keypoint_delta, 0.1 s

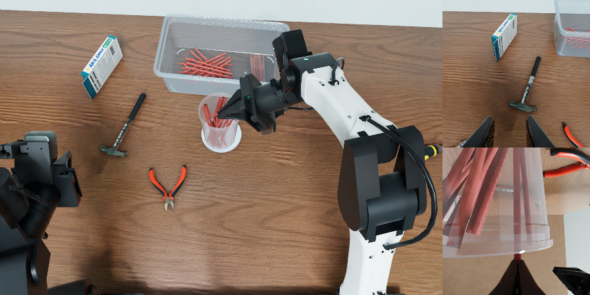R 4 707 387, -86 51 -7, 8 -2 -100, 2. L -279 625 257, 0 48 88, 100 0 0, 23. Camera 858, 0 91 40, 100 0 0

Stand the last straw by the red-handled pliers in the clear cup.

R500500500500501495499501504 L500500500504500500495500500
